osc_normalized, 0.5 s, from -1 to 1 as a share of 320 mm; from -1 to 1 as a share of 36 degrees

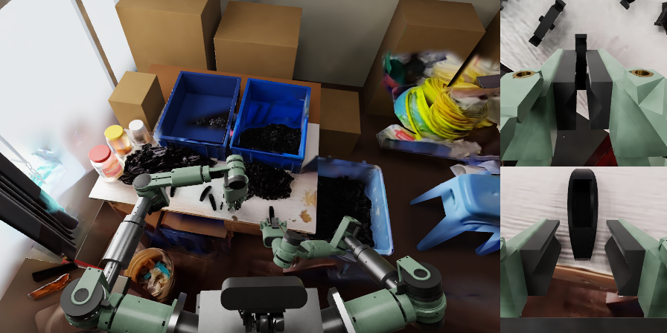R 393 -87 22, 71 0 -70, 0 -100 0, 31. L 458 63 42, 0 0 -100, 48 -88 0, 6. Camera -117 36 1188, 56 -3 -83, -2 -100 1

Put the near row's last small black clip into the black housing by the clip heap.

[0.001, 0.002, -0.003, 0.003, 0.002, 0.002, 0.57, 0.001, 0.000, 0.018, 0.000, 0.000, 0.000, 0.98]
